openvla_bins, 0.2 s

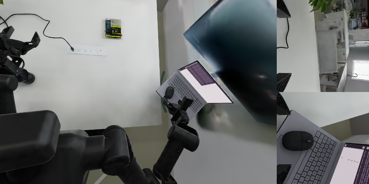R 234 40 874, 1 -52 85, 94 30 17, 101. L -608 -348 691, 5 -92 40, 96 15 23, 108. Camera 994, 23 -11 -97

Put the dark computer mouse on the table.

128 123 138 128 128 130 235 128 128 128 128 128 128 255
